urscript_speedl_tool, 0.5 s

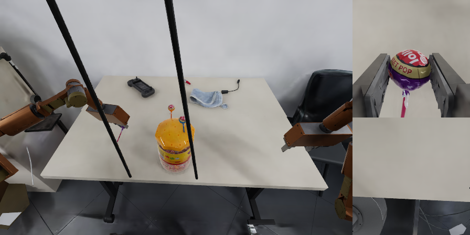R 456 531 368, 0 98 19, 100 0 2, 84. L -246 577 527, 32 92 22, 89 -22 -40, 24. Base. Camera 679, 0 70 71, 100 0 0

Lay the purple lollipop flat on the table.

speedl(in_tool([0.000, 0.000, 0.000, 0.00, 0.00, 0.00]), a=5) # right
rq_move(0) # right
speedl(in_tool([-0.143, -0.198, 0.031, 0.49, -0.75, -0.72]), a=5) # left
rq_move(200) # left
set_base([0.000, 0.000, 0.000])
